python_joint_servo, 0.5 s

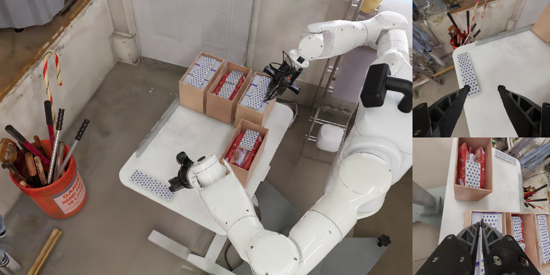R joints -56 -11 57 -135 12 41 61, 348 -154 188, 33 37 -87, 93 1 36, 0. L joints 10 -21 9 -108 -98 35 21, 494 235 116, 55 -20 -81, -37 -93 -2, 57. Camera 144 737 1211, 26 -51 -82, -89 -45 0
right.servo_j([-0.984, -0.190, 0.998, -2.348, 0.208, 0.715, 1.059])
right.gripper.move(0.000)
left.servo_j([0.170, -0.358, 0.150, -1.890, -1.705, 0.610, 0.372])
left.gripper.move(0.057)

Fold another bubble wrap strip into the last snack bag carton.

left.servo_j([0.317, -0.540, 0.075, -1.653, -1.859, 0.480, 0.596])
left.gripper.move(0.058)
